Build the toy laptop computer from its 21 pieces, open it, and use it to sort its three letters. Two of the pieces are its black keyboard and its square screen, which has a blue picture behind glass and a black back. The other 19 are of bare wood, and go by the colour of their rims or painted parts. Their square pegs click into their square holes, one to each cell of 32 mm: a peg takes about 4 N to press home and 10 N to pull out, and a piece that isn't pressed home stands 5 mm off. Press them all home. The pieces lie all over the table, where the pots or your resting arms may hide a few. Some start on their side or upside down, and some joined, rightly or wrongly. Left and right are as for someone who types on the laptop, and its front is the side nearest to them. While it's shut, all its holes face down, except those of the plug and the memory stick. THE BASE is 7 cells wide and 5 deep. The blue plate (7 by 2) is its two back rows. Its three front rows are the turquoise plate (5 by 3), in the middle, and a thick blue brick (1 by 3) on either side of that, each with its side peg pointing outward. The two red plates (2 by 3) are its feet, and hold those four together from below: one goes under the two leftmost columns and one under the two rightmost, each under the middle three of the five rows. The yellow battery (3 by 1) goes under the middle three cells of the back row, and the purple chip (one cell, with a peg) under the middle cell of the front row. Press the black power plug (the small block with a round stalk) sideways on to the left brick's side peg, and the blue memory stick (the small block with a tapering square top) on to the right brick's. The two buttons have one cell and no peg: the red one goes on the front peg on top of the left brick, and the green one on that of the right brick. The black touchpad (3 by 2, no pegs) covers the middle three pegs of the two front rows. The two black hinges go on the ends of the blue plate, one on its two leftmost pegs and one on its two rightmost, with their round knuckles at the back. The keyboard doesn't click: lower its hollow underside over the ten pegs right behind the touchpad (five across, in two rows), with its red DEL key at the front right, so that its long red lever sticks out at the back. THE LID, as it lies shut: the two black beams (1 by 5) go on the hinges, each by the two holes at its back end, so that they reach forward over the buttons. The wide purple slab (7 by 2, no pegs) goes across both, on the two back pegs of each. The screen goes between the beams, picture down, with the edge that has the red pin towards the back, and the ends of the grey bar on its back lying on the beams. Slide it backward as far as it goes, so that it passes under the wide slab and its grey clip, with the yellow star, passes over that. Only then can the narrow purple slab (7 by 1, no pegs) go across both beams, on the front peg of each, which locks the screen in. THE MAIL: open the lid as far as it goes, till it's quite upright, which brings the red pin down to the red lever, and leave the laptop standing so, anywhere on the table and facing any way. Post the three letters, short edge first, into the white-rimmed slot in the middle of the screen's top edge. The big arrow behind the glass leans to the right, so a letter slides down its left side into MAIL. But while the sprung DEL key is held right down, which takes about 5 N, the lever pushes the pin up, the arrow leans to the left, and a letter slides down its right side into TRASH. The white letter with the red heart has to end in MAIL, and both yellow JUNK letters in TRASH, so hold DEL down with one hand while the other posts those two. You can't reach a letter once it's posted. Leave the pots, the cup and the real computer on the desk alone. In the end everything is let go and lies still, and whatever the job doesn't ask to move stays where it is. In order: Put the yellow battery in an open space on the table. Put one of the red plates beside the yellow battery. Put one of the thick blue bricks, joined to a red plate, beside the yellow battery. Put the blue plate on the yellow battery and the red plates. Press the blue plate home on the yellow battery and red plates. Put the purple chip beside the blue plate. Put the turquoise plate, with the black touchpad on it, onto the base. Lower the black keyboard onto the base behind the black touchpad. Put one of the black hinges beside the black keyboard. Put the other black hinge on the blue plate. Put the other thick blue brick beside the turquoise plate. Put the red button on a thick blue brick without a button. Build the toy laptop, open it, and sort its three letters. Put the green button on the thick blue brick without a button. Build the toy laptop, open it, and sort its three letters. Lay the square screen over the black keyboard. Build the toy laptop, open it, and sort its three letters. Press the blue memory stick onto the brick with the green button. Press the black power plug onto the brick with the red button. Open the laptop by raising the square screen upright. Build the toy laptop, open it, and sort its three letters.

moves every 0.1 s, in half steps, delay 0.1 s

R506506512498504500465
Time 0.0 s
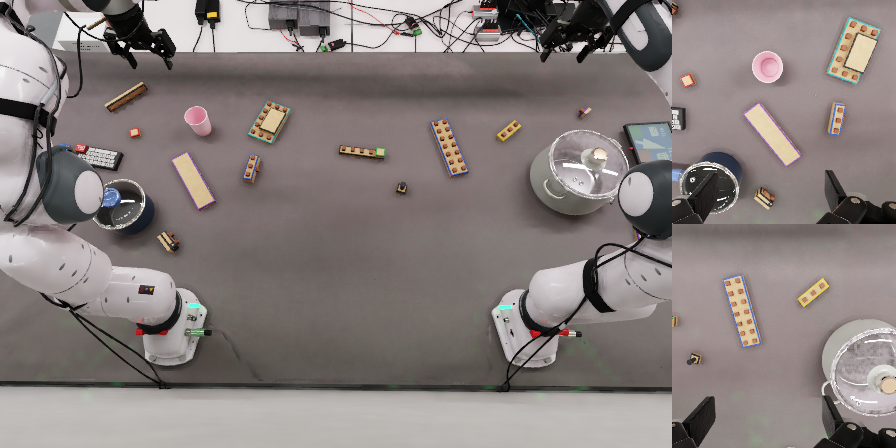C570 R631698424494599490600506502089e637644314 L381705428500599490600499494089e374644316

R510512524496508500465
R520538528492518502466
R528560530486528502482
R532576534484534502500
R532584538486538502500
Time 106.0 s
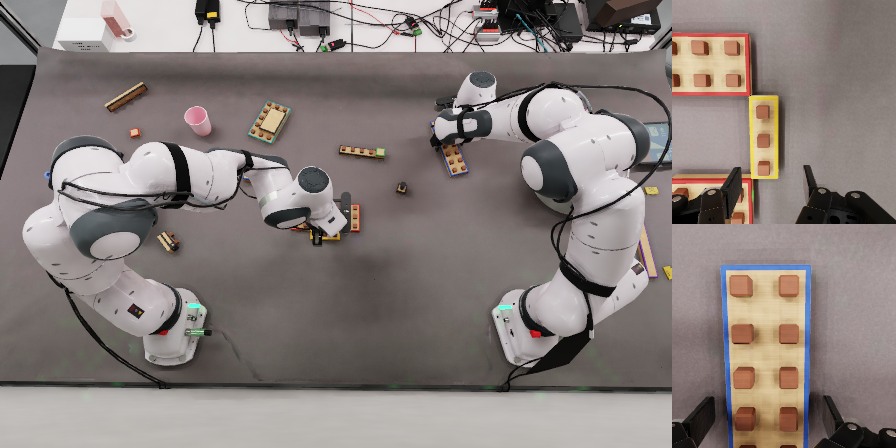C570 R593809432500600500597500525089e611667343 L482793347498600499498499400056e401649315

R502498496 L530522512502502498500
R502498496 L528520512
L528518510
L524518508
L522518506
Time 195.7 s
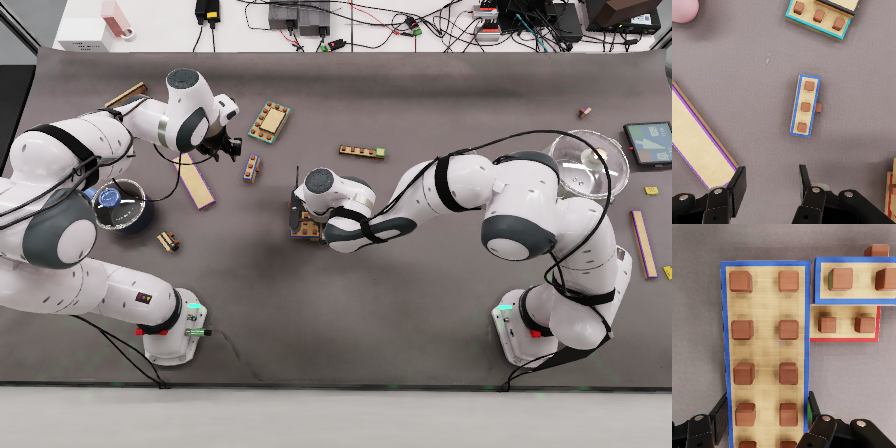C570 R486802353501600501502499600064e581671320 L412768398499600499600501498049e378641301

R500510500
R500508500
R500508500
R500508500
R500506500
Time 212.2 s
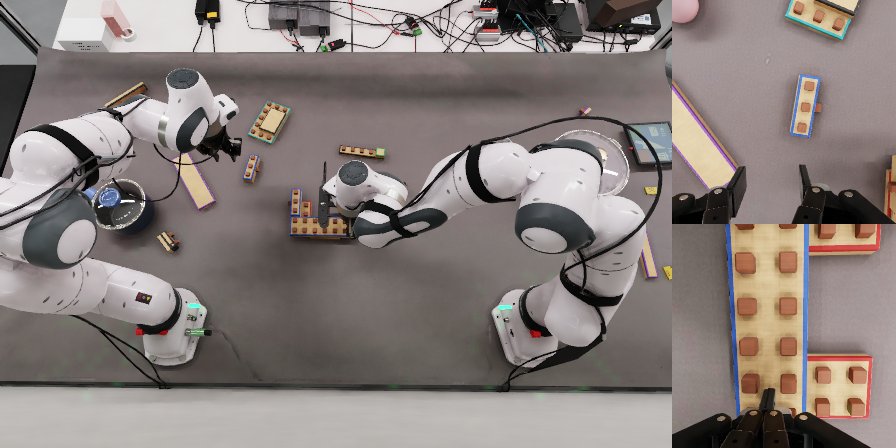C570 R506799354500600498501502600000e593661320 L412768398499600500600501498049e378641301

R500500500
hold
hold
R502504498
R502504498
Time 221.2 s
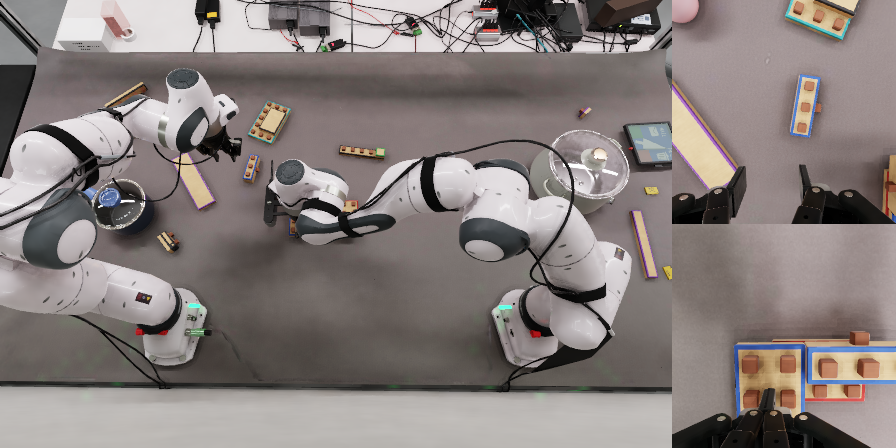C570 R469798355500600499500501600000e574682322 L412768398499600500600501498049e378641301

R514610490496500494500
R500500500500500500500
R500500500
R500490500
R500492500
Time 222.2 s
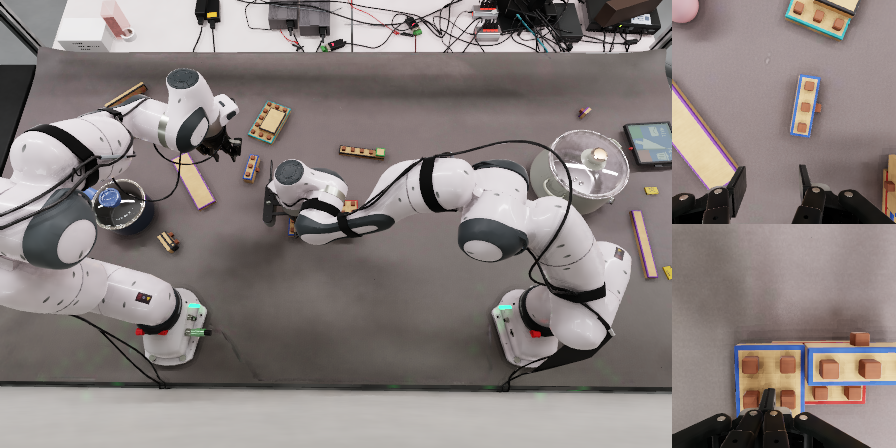C570 R468797355500600500500500600001e574682322 L412768398499600500600501498049e378641301

R578476464496496488519
R596484464496498488507
R596486466498498490500
R588486470498500494500
R576482478498500498500
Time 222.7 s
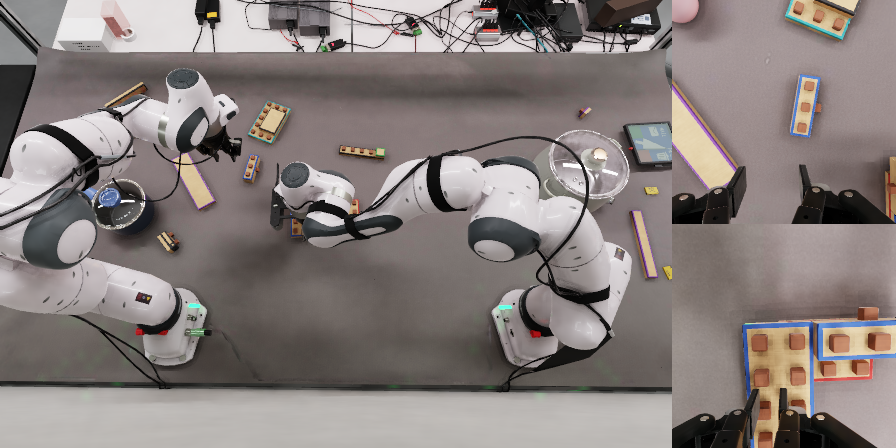C570 R477796352504600500499500600021e577676321 L412768398499600500600501498049e378641301

R570482484500502502500
R550482492500502506500
R532480496500502508500
R524480494500502506500
R518484492
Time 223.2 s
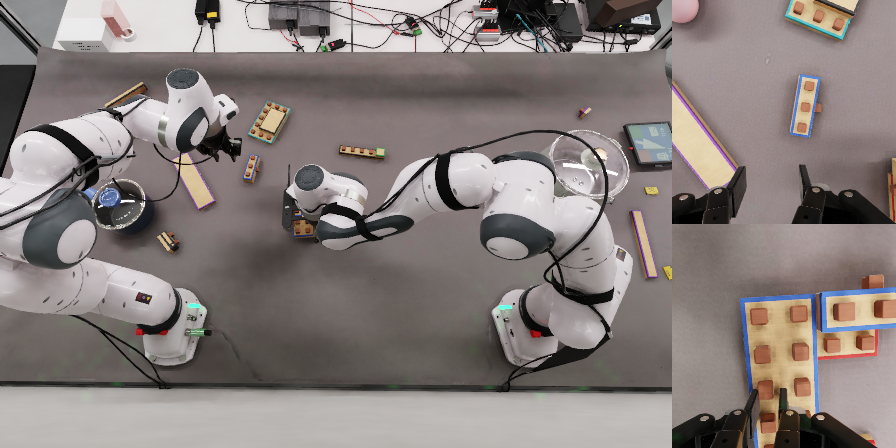C570 R483797352502600500499500600021e580672321 L412768398499600500600501498049e378641301

R516486492
R516488492
R514490492
R512492492
R512494492
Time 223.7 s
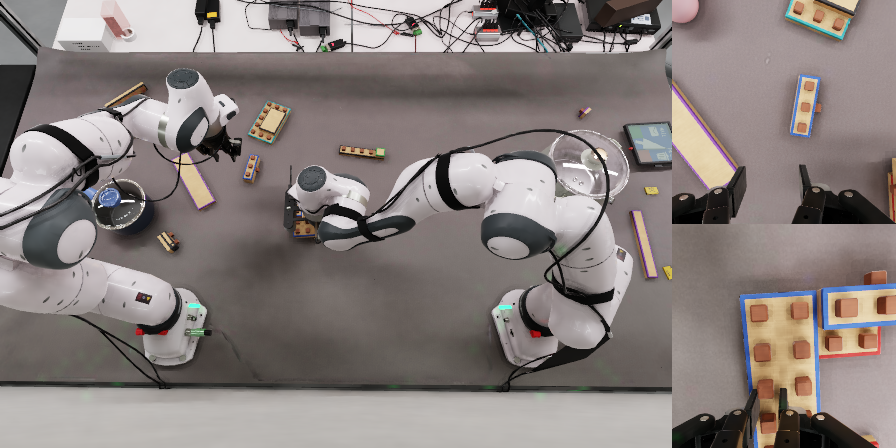C570 R483798352502600500499500600021e581672321 L412768398499600500600501498049e378641301

R512498492
R512498494
R510498494
R510496494
R510496494
R510496494
R510496494
R510496494
R510496494
R510496496
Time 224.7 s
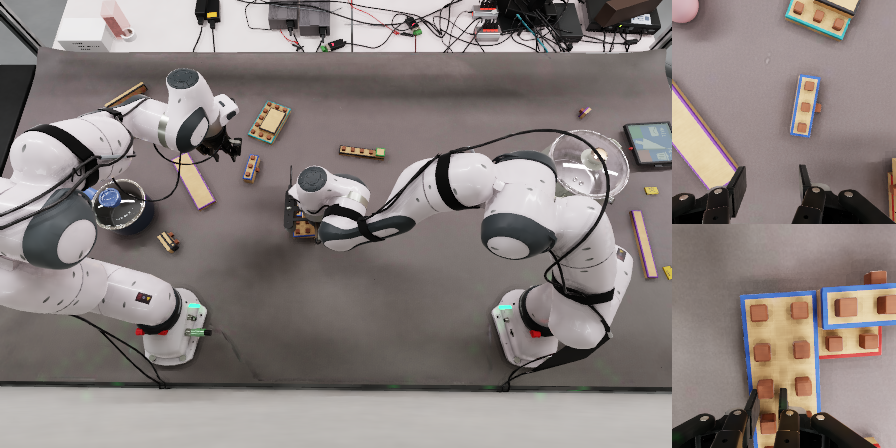C570 R483798352501600500500500600021e581672321 L412768398499600500600501498049e378641301

R510496496
R510496494
R510498494
R510498494
R510498494
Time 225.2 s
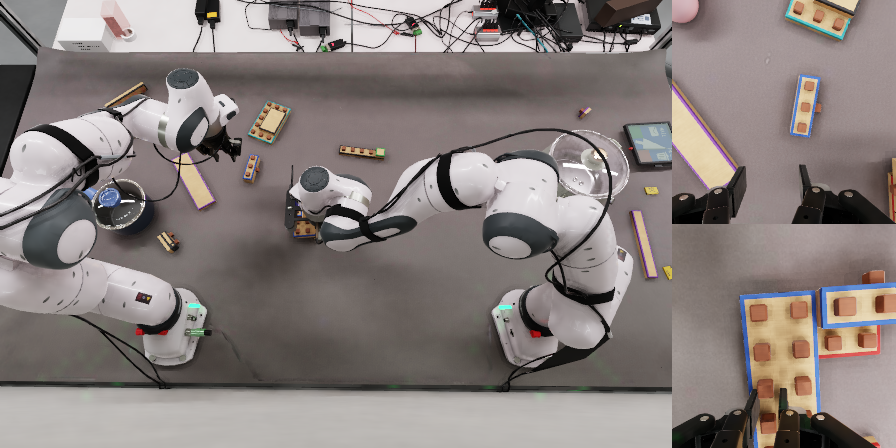C570 R483798352500600500500500600021e581671321 L412768398499600500600501498049e378641301

R510498494
R512528494
R514558492496500496500
R516586490494500492500
R516592492494500492500
R506588496498500494500
R498592502500498498500
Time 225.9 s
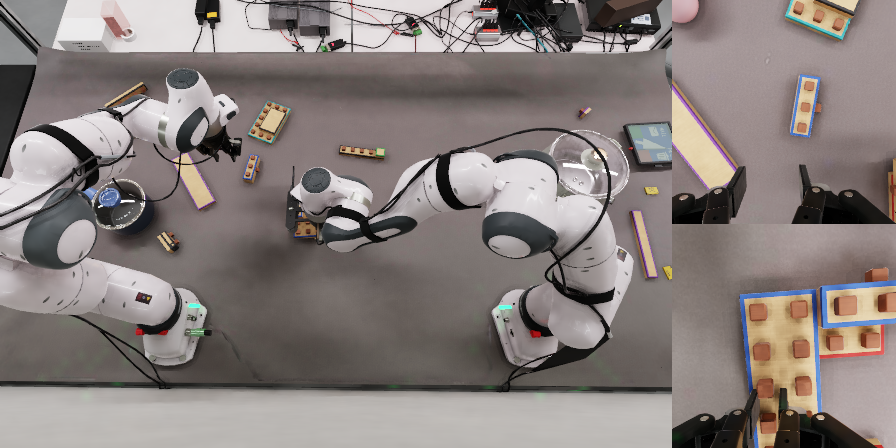C570 R484800351500600500500500600021e581671321 L412768398499600500600501498049e378641301

R498592502
R498592502
R498592502
R498592502
R490566506500498502500
R482542512502498504500
R482518512
R482494512
R486494508
R492494506500498500500
R498494502498498498500
R498494502
R498494502
R498494502
R498494502
R498494502
R496494502
R496494502
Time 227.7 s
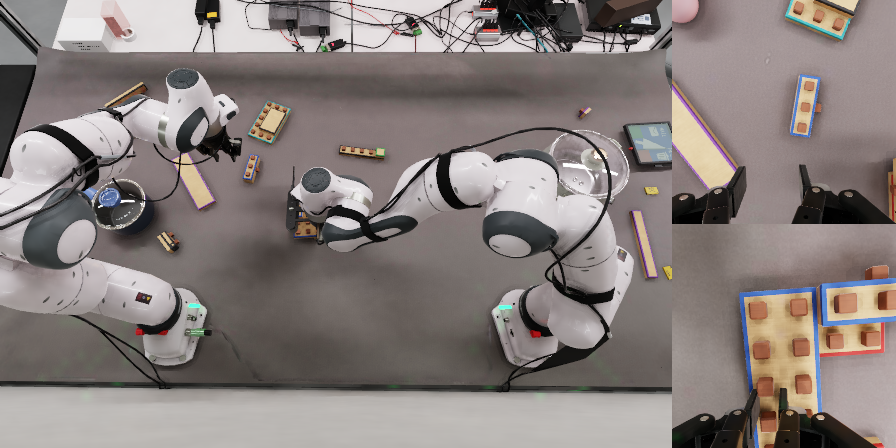C570 R484800351501600500500500600021e582671321 L412768398499600500600501498049e378641301

R492494502
R492494502
R490494502
R490494502
R490494502
R490494502
R490494502
R490496502
R492498502
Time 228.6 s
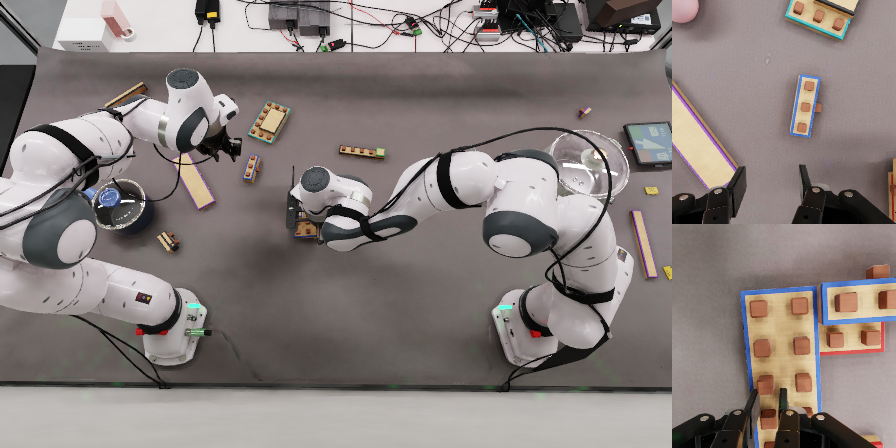C570 R484799352501600500500500600021e582671321 L412768398499600500600501498049e378641301

R496500500
R496502500
R496502500
R494470504502500504500
R492440510504500506500
R514414510504502504529
R542398510504504500529
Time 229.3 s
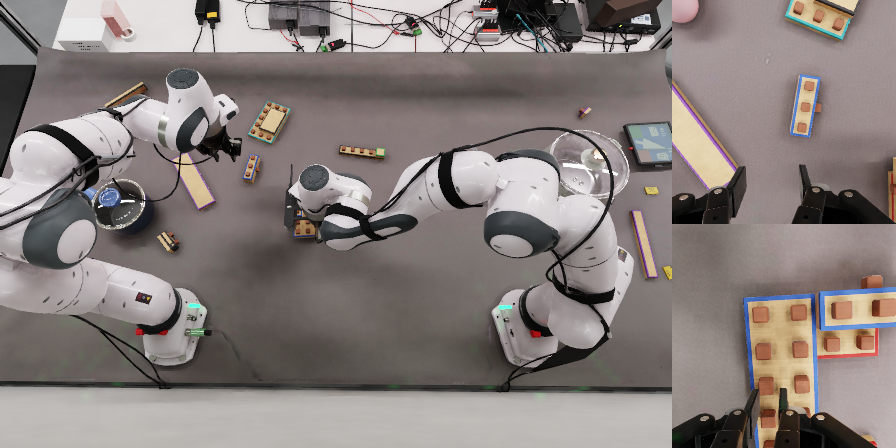C570 R482794353499600501499499600022e584669320 L412768398499600500600501498049e378641301

R572408508502510498528
R594426506500514496515
R602448502498518496500
R606462506496522498500
R604468512496528500500
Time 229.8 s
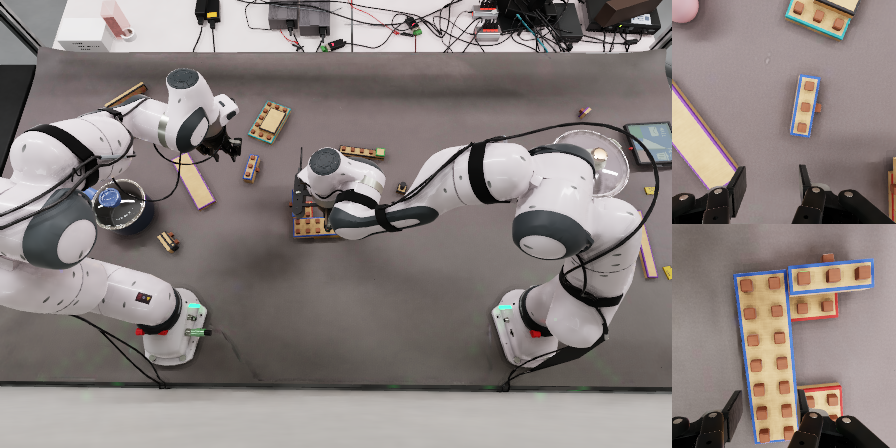C570 R494780357502600503505497600050e593660317 L412768398499600500600501498049e378641301

R602472518496530500500
R600472524498532502500
R600472528498534502500
R596474528500534504500
R596474528500534504500
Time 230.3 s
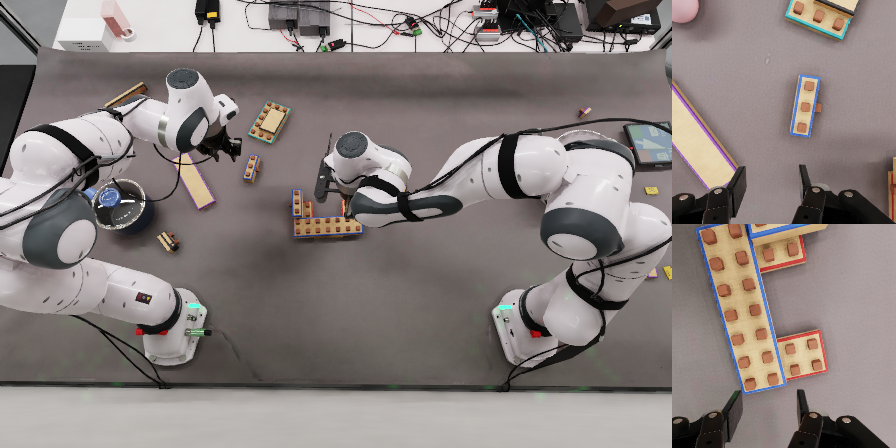C570 R511776364504600501520499598050e602653315 L412768398499600500600501498049e378641301

R594476530500536506500
R588478528500536506500
R588478532502536508500
R588480534502536508500
R584482532502534508500
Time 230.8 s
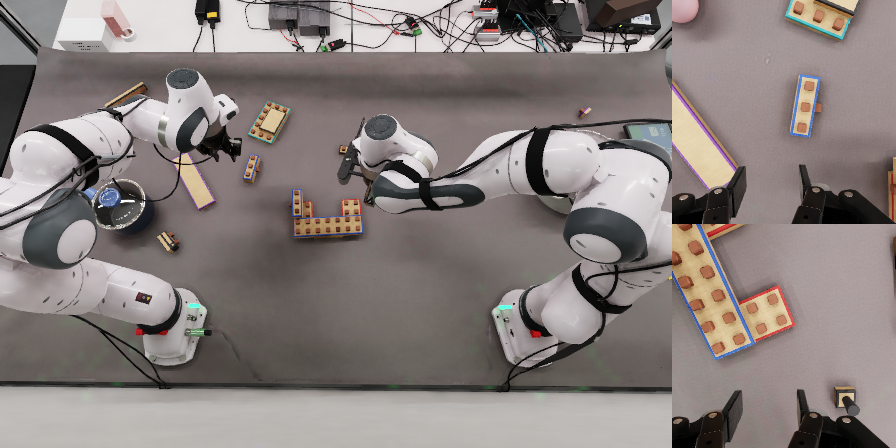C570 R527773371505600500536499593050e610648312 L412768398499600500600501498049e378641301

R586482534502534510500
R586482534502536510500
R582484534502536510500
R582484536502536508500
R582484536504536508500
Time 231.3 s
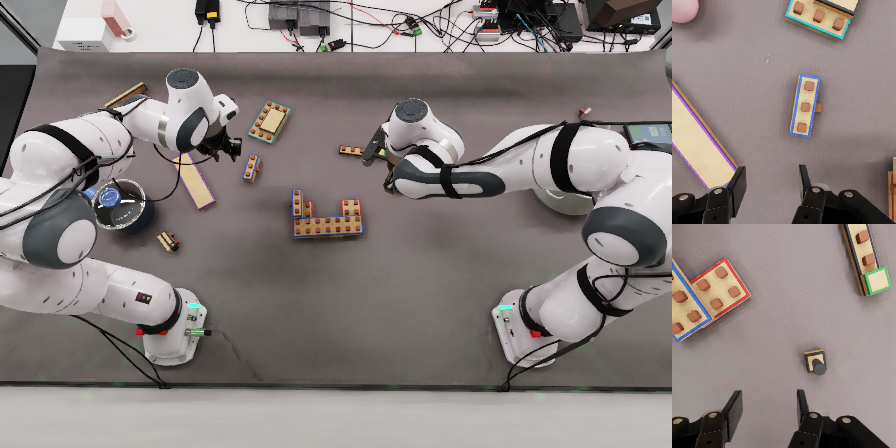C570 R543770379504600499551499586050e617646309 L412768398499600500600501498049e378641301

R580486536504534508500
R580486536504534510500
R582486536504536510500
R580486536504536510500
R580486538504536510500
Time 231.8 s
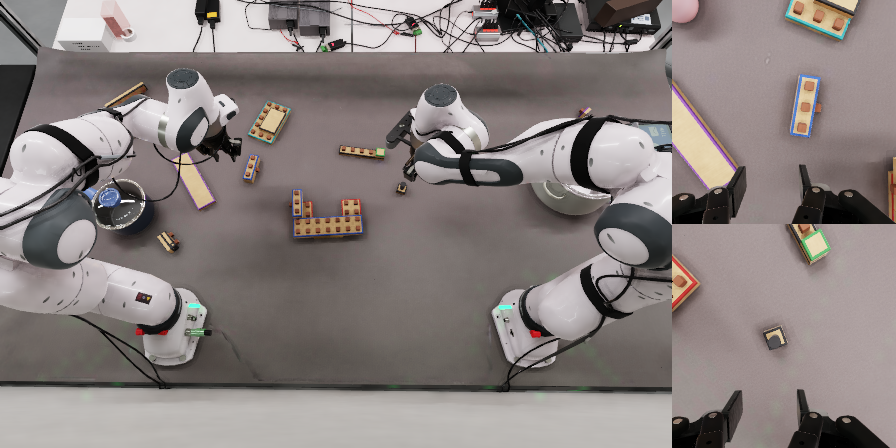C570 R559769388504600499565498576050e622644308 L412768398499600500600501498049e378641301

R580488538504536508500
R578488538504534508500
R578490540504534508500
R580490540504534508500
R580490540504536508500
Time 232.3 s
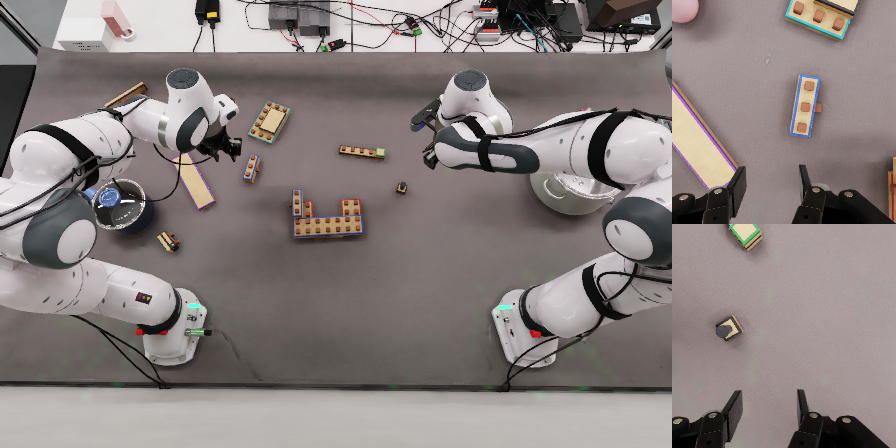C570 R575768397504600499577498564050e626643307 L412768398499600500600501498049e378641301

R580490540504536508500
R580490540504536508500
R578490540504534508500
R552490528504526508500
R550490530504526508500
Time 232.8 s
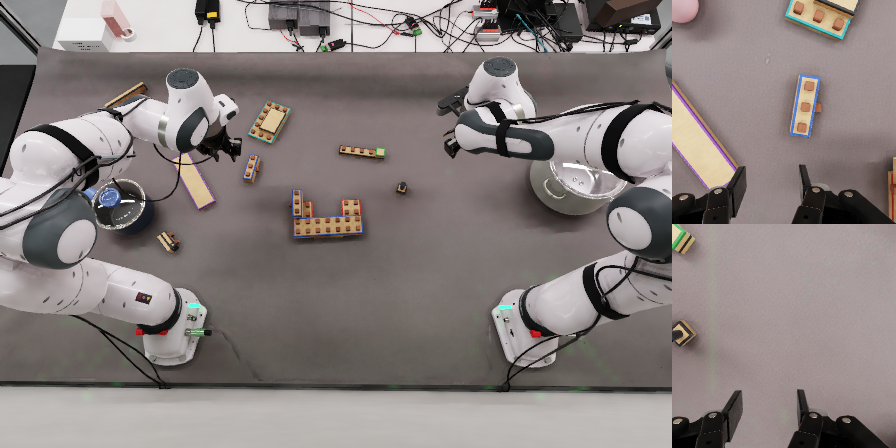C570 R591767405503600498586498550050e629643308 L412768398499600500600501498049e378641301

R554490534504528508500
R566488544506532506500
R550490538504528506500
R554492542504528506500
R556494546504528506500
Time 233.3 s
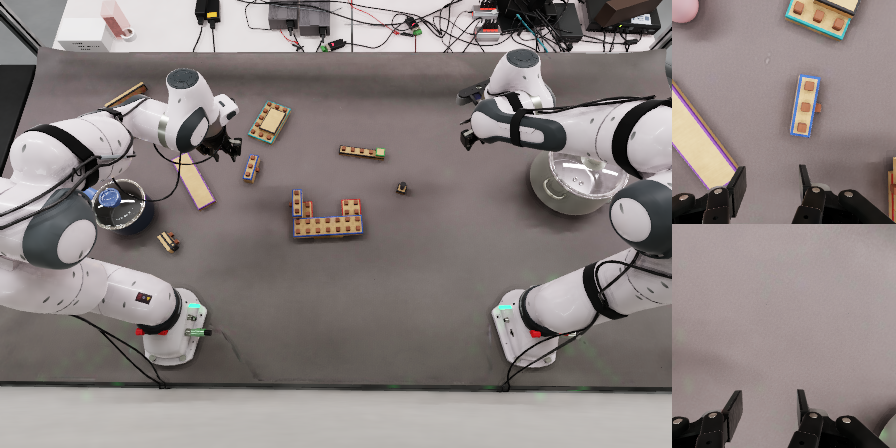C570 R603766410503600499592498540050e631643309 L412768398499600500600501498049e378641301

R566496552504532504500
R552500544504526504500
R554502546502526504500
R558504550502528504500
R568504556502532504500
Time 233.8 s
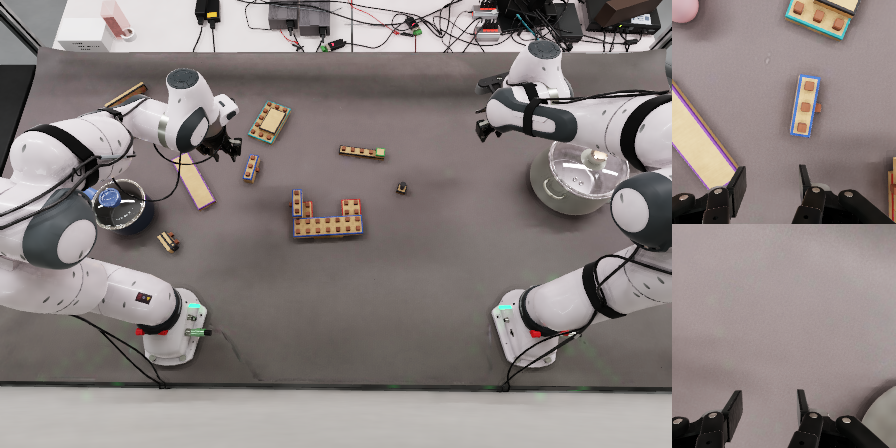C570 R615765416502600500596498528050e632644311 L412768398499600500600501498049e378641301

R554504548502526504500
R558506548502526504500
R560506550502528504500
R570504554502532504500
R556502546502526504500
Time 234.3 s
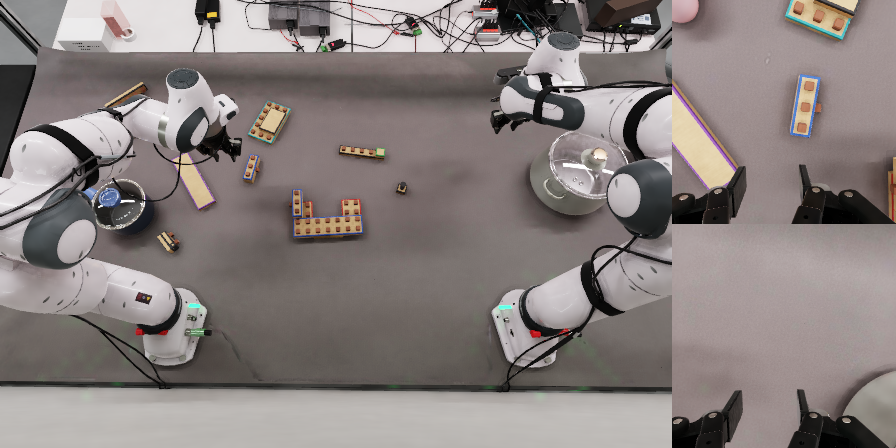C570 R627766423502600501599498515050e633645316 L412768398499600500600501498049e378641301

R560504548500526502500
R562504550500528502500
R572504554502530502500
R558504548502526502500
R562506548502526502500
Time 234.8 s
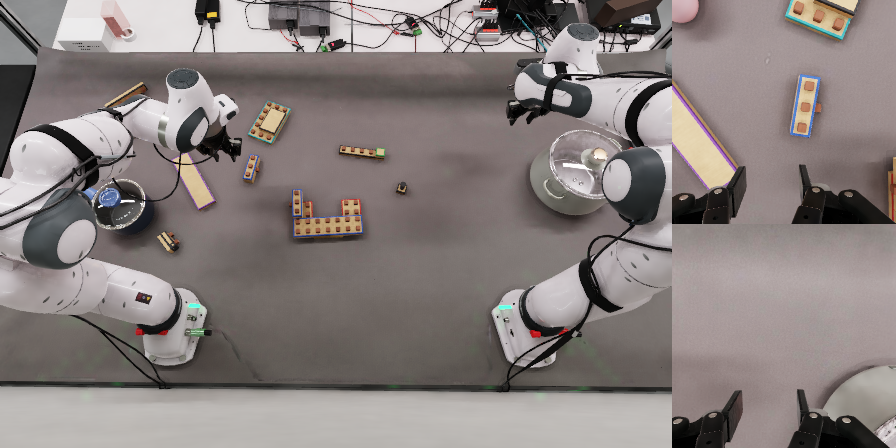C570 R641766430503600501600497503050e634648322 L412768398499600500600501498049e378641301

R564506550502528504500
R574506556502532504500
R560504548502526502500
R564506550502526502500
R566506552502528502500
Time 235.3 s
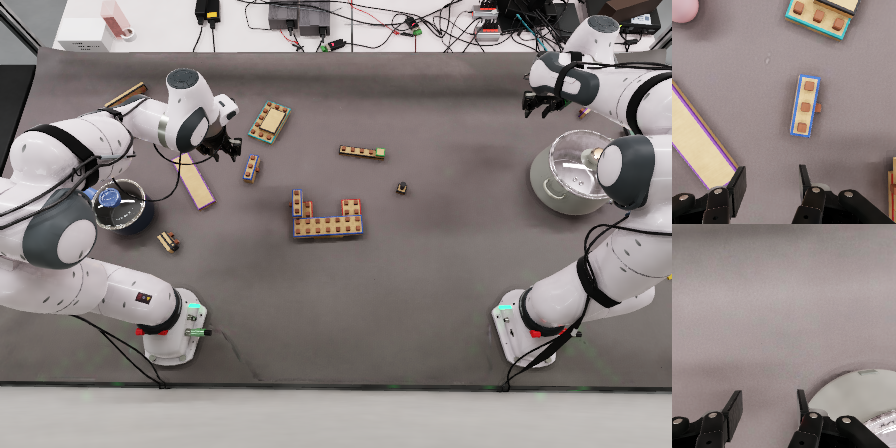C570 R653767437503600501600497491050e636651328 L412768398499600500600501498049e378641301

R574506558502530502500
R562506548502526502500
R566508552502526500500
R568508554504528500500
R576508560504530500500
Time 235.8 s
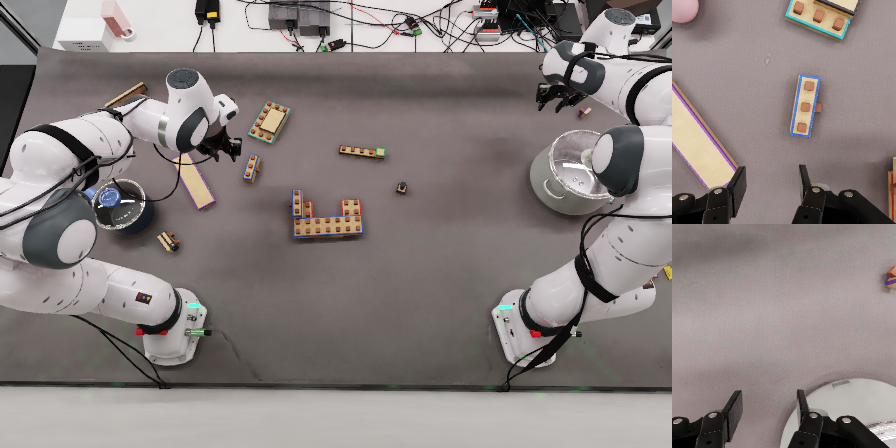C570 R665768443504600501598497479050e638655335 L412768398499600500600501498049e378641301

R560506550504524502500
R564508552504526502500
R568508556504526502500
R578508560504530500500
R562506552502524500500
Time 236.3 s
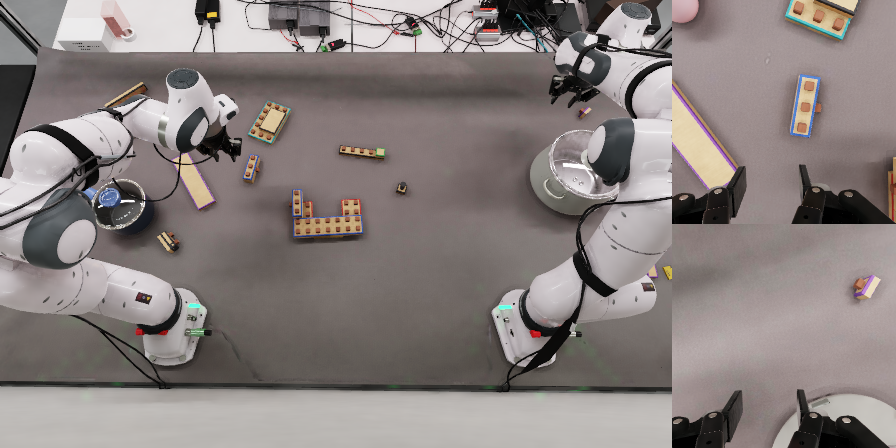C570 R678770450504600501594497467050e641661342 L412768398499600500600501498049e378641301

R566510556504524500500
R562512556504524500500e526552548
R564512556504524500500
R558510554504524500500
R540508544504518502500
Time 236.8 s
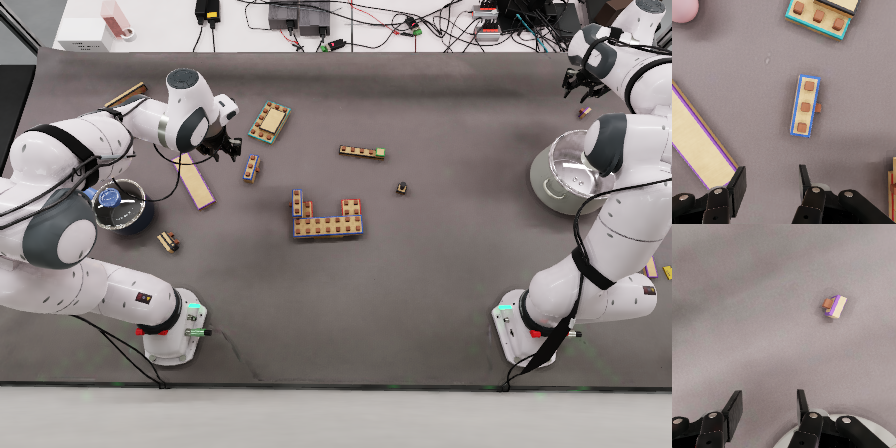C570 R690772456505600501590496456050e645667348 L412768398499600500600501498049e378641301

R528506528502518504500
R520504514502520506500
R516502506502520506500
R516500502502518506500
R516500502502518506500
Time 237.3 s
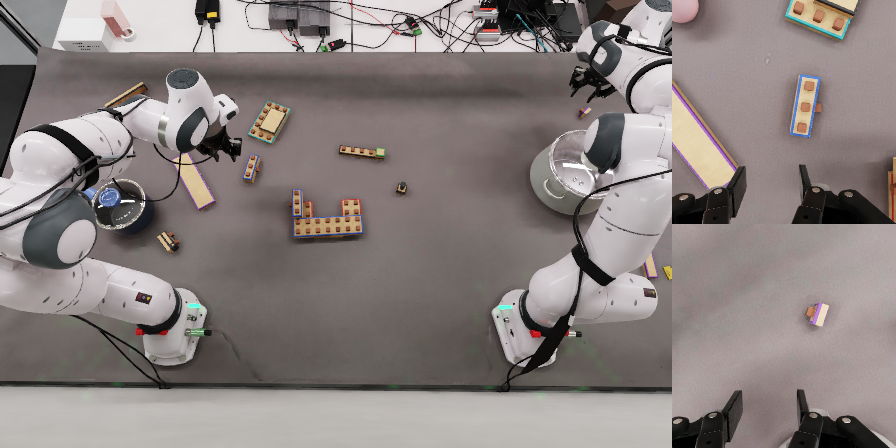C570 R696773457503600500586497450050e648671351 L412768398499600500600501498049e378641301

R514500502502518506500
R514500504502516506500
R514500504500516506500
R510500508502514504500
R506500512502512502500
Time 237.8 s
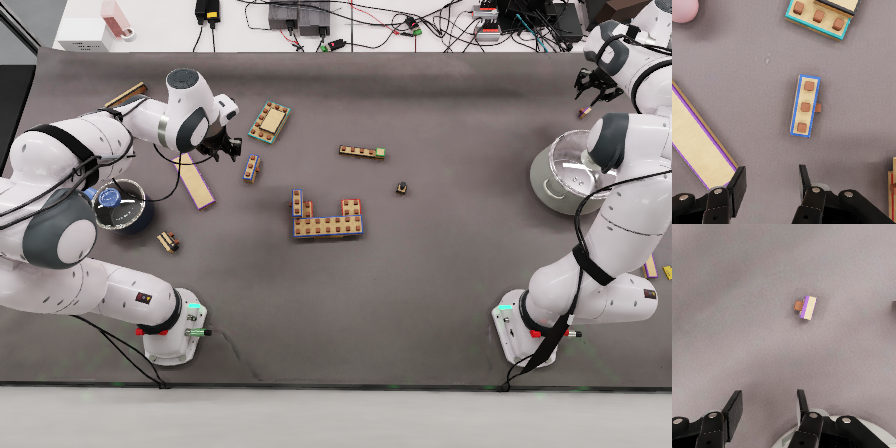C570 R698774454500600498584499445050e650671350 L412768398499600500600501498049e378641301

R502500514504510502500
R500498516504508502500
R500498516504508502500
R500498516504508500500
R500498516504508500500
R500498516504508500500
R500498516504508500500
R500498516504508500500
R502498514502506500500
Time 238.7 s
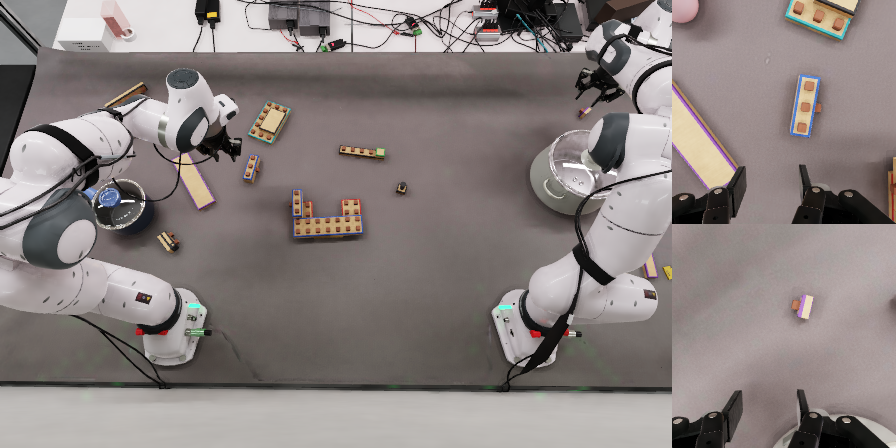C570 R698774455499600499582500443050e650672351 L412768398499600500600501498049e378641301

R502500510
R504502506
hold
hold
hold
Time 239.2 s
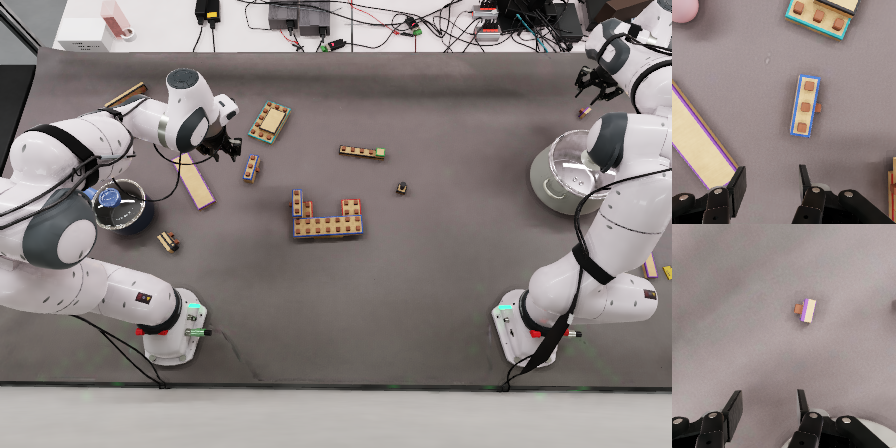C570 R698774456499600499581500442050e650673351 L412768398499600500600501498049e378641301

hold
hold
R518512518500502498500
R536526538502506496500
R552538556502508494500
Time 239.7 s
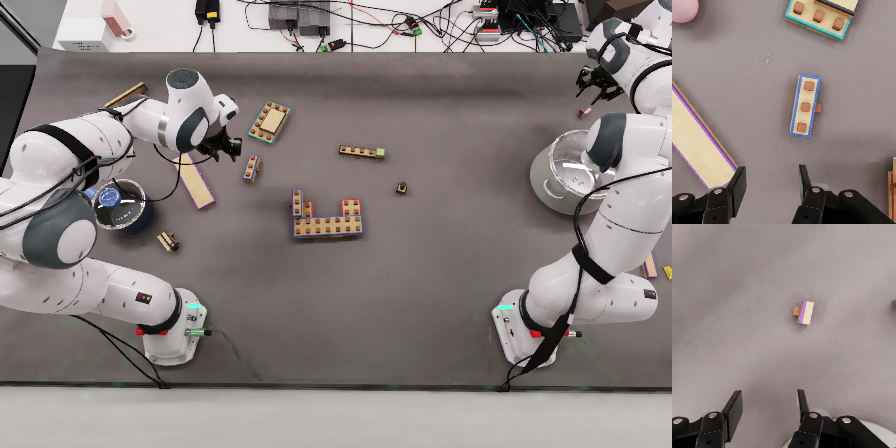C570 R700774457500600500580500441050e651675353 L412768398499600500600501498049e378641301

R550540552502508496500
R556550540500512498500
R556550528498514502500
R556546518498516502500
R552538514500514502500
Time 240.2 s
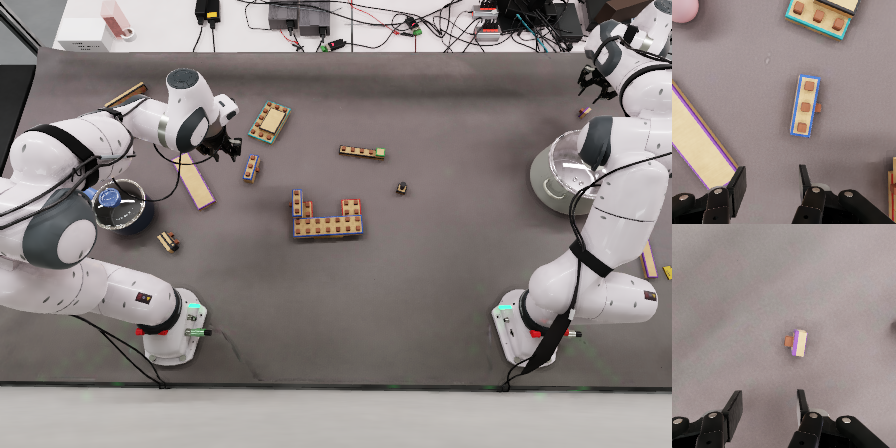C570 R708783463502600499576498435050e654686359 L412768398499600500600501498049e378641301

R544530512500512502500
R534524510500510504500
R526516508500508504500
R522512506500508504500
R522512502502508504500
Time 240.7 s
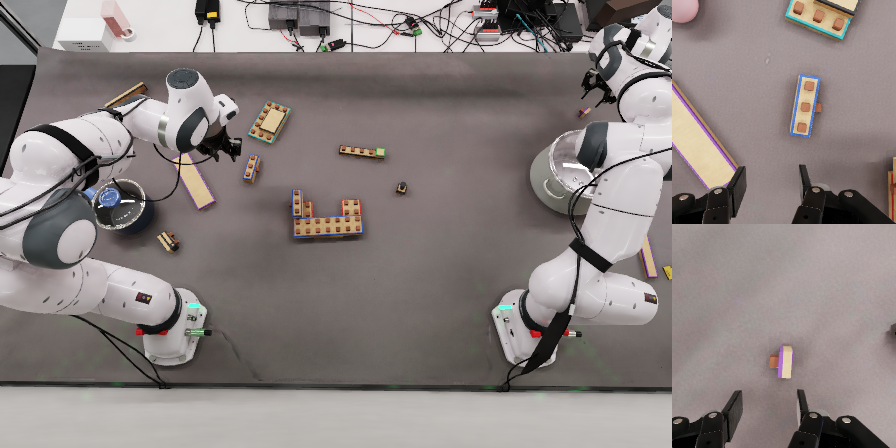C570 R714788465501600498572498431050e659694361 L412768398499600500600501498049e378641301

R520512498502508504500
R520512496502508504500
R518508498502508502500
R516504504504506502500
R512500506
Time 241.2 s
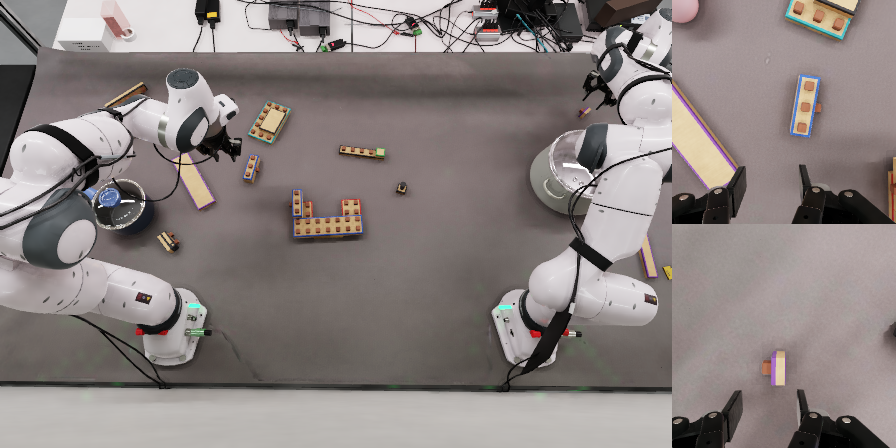C570 R715790464500600498570498428050e660696362 L412768398499600500600501498049e378641301

R510500506
R510500504
R510500502
R510500502
R510500502
R510500502
R510500502
R510500504
R506500504
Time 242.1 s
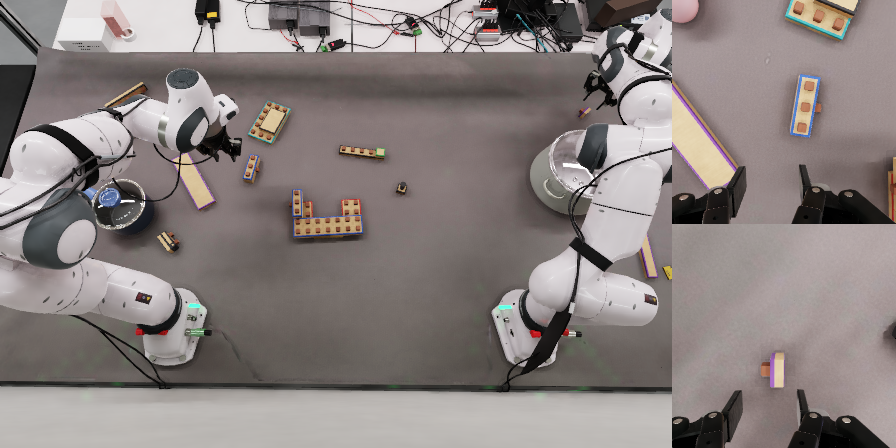C570 R716790464500600498569499427050e661697362 L412768398499600500600501498049e378641301

R502500506
R500502506
R498502506
R498502506
R498500506
R498500506
R500500506
R500500506
R500500506
R504514510
R508526512
R510538508
R510544504500500500500
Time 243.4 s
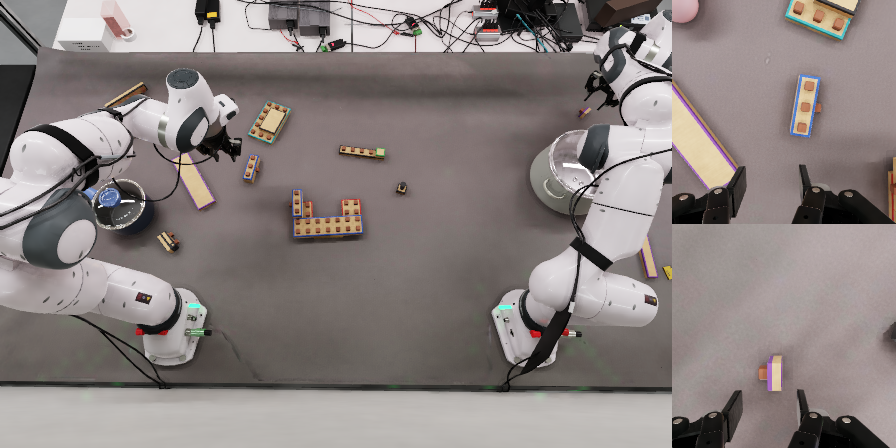C570 R717792464499600499568500427050e662698362 L412768398499600500600501498049e378641301

R508534504
R504528506
R502520510
R500516510
R500518510
